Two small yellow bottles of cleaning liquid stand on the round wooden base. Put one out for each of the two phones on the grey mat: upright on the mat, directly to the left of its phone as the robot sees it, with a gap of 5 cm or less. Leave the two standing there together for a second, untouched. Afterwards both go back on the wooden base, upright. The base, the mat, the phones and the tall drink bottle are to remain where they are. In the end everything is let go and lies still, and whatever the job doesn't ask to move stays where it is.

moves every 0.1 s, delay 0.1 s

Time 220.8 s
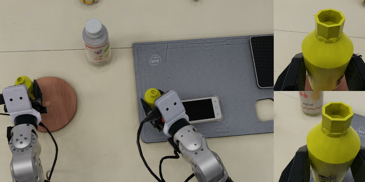C572 R506721319446535577582500557035e550715248 L435719325484535592599500517036e450715242

R543501521500517500490 L555505491499516500490
R553501526500523500490 L567504490499521500490
R559502528499526499490 L574503489499525499490
R561501529500528499490 L578504488499527499490
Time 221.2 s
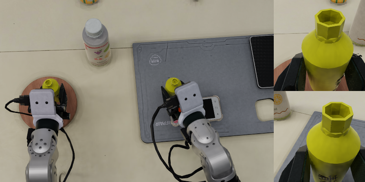C572 R520721326463535586592501539035e550714249 L453719324502535594600501498036e453716240

R562501528500528499490 L579505487499527499490
R563502528500528499490 L579505486499527500490
R564501528499529499490 L579504486500527500490
R560502526499526499490 L576503487500524500490
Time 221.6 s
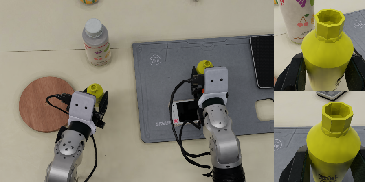C572 R541720338493534594600502507035e548712253 L480720320532535588594500466036e455717241

R555503523499522499490 L572504487499522499490
R545506518499515498490 L559506489499516500490
R539506514499509498490 L548508490499511500490
R527512510499504498490 L535514493499506500490
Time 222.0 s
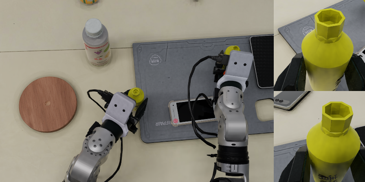C572 R558721346515535592598502483035e548708261 L503721317552535578583500444036e460717245

R519516508 L526519495
R510517505 L515522497
R506515503501500497490 L509523497
R503507503501500497490 L506516498
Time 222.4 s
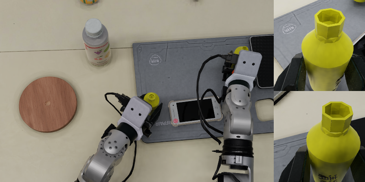C572 R564728348518537591598502480035e550706263 L510727317554536576581500442036e463717245

R501503503 L505510498
R500500502500499498530 L505505498500501499529
R500500501500499498530 L505503497500501499529
R500500501500499498524 L505502497500500500524
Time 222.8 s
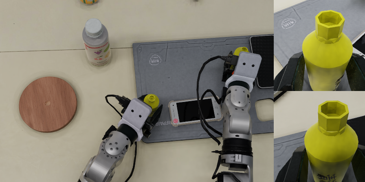C572 R564730348519535592598502479049e549705263 L510729317554535577582500442049e463718244

R500500501500499498505 L505503496499500500506
L504503496
L504503496
L503502498
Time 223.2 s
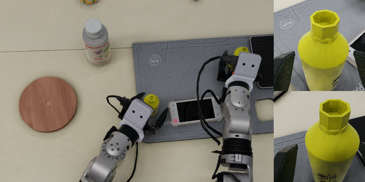C572 R564730348518535592598502480063e549705263 L511730316554535576582500442063e463718244

L502501499
hold
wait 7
R498497492 L495498493
R497495483 L490496486
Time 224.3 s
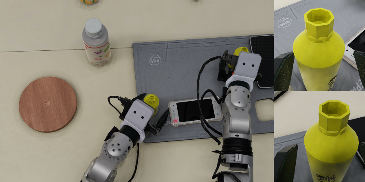C572 R564730348519535592598501480063e550706262 L511730316554536576581500442063e463718243

R493488473 L483487478
R489484467 L480481473
R487477465 L479475472
R488473466 L479471473
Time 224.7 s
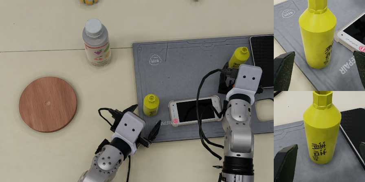C572 R564727338519535592598499480063e550712254 L505728307554537576582500442063e459719236

R489476472 L482473478
R491482476 L485478481
R495491486 L492487490
R498498492 L496494495
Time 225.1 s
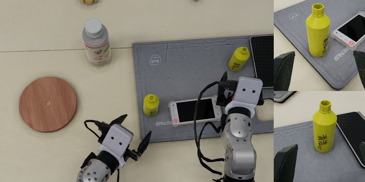C572 R560718330518534592598499481063e550714248 L500720300554535576582500442063e455718231

R500503496 L498499499
R501503497
R501504497
R501505498
